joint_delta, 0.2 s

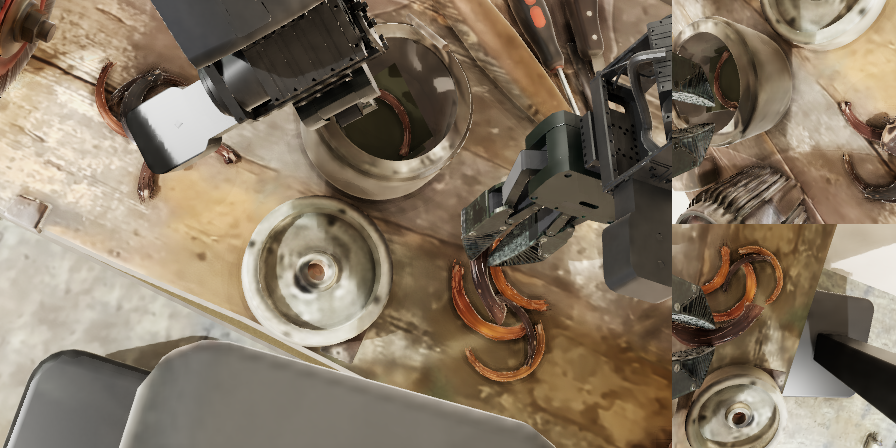R joints -116 -36 138 -92 -1 -58 44, 315 -155 105, -37 15 -92, -10 98 19, 18. L joints -81 34 -82 -110 -49 -57 -66, 418 9 126, 36 -21 -91, 69 71 11, 17. Camera 121 56 840, 23 -11 -97, 29 -94 17

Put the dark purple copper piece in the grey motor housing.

R486481513504451523502482 L525541495444551595416509
